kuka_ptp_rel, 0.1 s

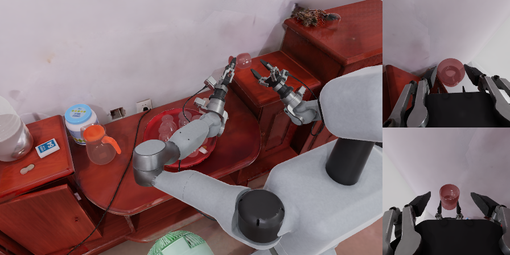R joints -162 -26 93 98 166 23 -62, 605 -203 346, 77 46 44, 51 -3 -86, 95. L joints 166 60 -107 -88 -156 -27 39, 640 -102 364, 61 -69 39, -51 2 86, 65. Camera -151 453 1053, 59 -27 -76, -42 -91 0

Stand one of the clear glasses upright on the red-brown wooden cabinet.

R: PTP_REL {A1 0.00, A2 -0.04, A3 0.01, A4 -0.03, A5 -0.02, A6 -0.05, A7 -0.04}
R: GRIP(93.9)
L: PTP_REL {A1 0.01, A2 -0.02, A3 0.00, A4 0.05, A5 -0.01, A6 0.07, A7 0.05}
L: GRIP(48.6)
